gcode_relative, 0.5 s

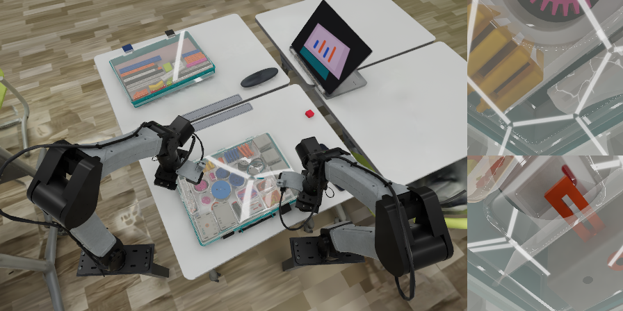R 159 -268 17, -5 -1 -100, 94 -33 -4, 80. L 248 147 27, -1 1 -100, -95 31 1, 85. Camera -95 -18 830, 45 -3 -89, -5 -100 1

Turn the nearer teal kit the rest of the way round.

T1 G91 G1 X30.9 Y-37.1 Z20.2 A0.5 B-1.4 C-1.2 S79.3
T2 G91 G1 X-22.2 Y42.8 Z6.4 A0.3 B0.0 C-1.0 S84.1
